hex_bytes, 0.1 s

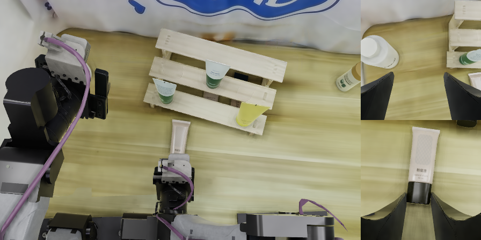R -11 881 68, 2 48 88, 100 -1 -2, 33. L -175 682 217, 23 54 81, 96 -1 -27, 70. Camera 905, 0 98 20, 100 0 0

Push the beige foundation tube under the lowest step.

80E8068177F7808800B0F800800800800800800316
